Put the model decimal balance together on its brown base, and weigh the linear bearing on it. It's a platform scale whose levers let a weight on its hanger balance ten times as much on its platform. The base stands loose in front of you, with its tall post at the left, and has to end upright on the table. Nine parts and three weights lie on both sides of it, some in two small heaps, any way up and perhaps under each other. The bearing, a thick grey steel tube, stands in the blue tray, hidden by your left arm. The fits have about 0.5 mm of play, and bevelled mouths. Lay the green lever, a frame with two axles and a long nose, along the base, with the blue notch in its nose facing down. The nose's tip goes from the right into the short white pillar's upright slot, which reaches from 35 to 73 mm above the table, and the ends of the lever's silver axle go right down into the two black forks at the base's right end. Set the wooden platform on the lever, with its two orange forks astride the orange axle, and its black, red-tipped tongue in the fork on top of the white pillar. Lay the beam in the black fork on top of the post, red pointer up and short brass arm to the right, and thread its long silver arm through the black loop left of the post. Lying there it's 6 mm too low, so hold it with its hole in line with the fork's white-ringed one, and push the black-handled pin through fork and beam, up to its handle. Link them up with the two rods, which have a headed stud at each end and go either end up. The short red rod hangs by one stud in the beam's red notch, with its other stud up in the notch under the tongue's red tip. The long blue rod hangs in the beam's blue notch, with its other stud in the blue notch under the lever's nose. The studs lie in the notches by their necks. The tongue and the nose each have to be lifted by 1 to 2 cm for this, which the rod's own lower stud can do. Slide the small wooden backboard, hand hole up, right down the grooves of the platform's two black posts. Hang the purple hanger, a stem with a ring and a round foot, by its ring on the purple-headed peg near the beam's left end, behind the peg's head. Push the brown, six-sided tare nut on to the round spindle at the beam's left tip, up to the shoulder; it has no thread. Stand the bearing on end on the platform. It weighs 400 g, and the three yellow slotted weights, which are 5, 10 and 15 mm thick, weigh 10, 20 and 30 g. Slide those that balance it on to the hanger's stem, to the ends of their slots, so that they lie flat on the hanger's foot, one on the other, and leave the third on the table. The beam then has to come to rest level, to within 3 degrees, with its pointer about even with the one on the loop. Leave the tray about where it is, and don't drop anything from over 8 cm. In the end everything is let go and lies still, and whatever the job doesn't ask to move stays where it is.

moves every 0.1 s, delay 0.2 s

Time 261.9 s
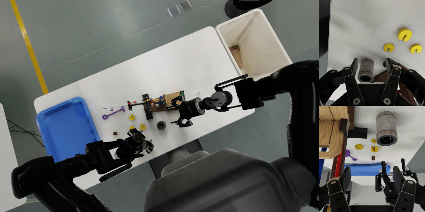C584 R511696257433572481472499596068e592601279 L483712233522596518575496434064e426610214

R490545477502497491500
R487541482502498494500e474534491
R485537485501499496500
R487529489
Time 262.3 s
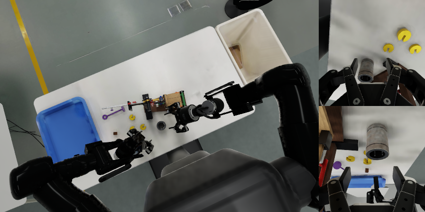C584 R510705251440577481469499595068e585606279 L483711233522596518575496433064e425609214

R486524491
R488521493
R488518494
R490516495
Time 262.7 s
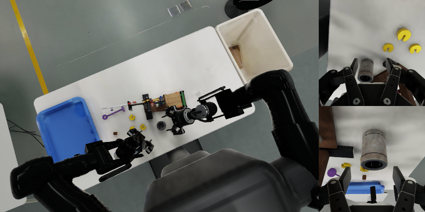C584 R506712249441579481469499595068e580612277 L483712233522596518574496433064e426610214

R491513495
R493512496
R493510496e498514494
R494509496e500514494
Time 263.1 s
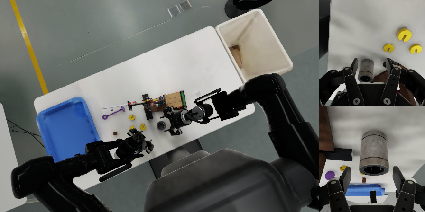C584 R504715248441579482469499595068e579615275 L483712233522596518574496433064e426610214

R494509496
R496507497
R497506498
R498504498
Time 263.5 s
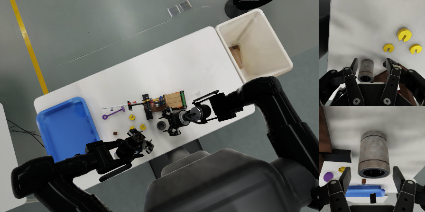C584 R503717248441579482469499595068e578617274 L483712233522596518574496433064e426610214

R499503498
R500502498
R500502498
hold
